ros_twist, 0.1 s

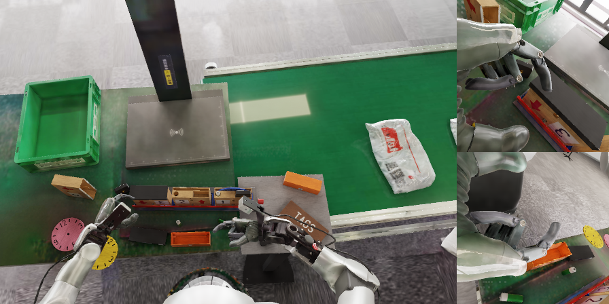R 288 -28 210, -64 73 25, 58 67 -45, 71, tips 22 101 125, 22 184 122, 2 108 56, -15 114 66, -36 110 60. L 414 307 157, 24 -76 -60, -97 -20 -13, 43, tips 21 -107 127, 23 -162 127, 2 -109 60, -15 -115 69, -37 -114 64. Camera 73 -34 1300, 43 -1 -90, -3 -100 -1

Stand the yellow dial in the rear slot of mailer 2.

right_twist: {linear: {x: 0.000, y: 0.000, z: 0.000}, angular: {x: 0.00, y: 0.00, z: 0.00}}
right_gripper: {position: 0.074}
right_thumb: {thumb_x: 0.000, thumb_y: 0.000, thumb_z: 0.000}
right_index: {index_x: 0.000, index_y: 0.000, index_z: 0.000}
right_middle: {middle_x: 0.000, middle_y: 0.000, middle_z: 0.000}
right_ring: {ring_x: 0.000, ring_y: 0.000, ring_z: 0.000}
right_little: {little_x: 0.000, little_y: 0.000, little_z: 0.000}
left_twist: {linear: {x: -0.014, y: 0.155, z: -0.003}, angular: {x: -1.43, y: 0.53, z: 1.36}}
left_gripper: {position: 0.043}
left_thumb: {thumb_x: 0.000, thumb_y: 0.000, thumb_z: 0.000}
left_index: {index_x: 0.000, index_y: 0.000, index_z: 0.000}
left_middle: {middle_x: 0.000, middle_y: 0.000, middle_z: 0.000}
left_ring: {ring_x: 0.000, ring_y: 0.000, ring_z: 0.000}
left_little: {little_x: 0.000, little_y: 0.000, little_z: 0.000}
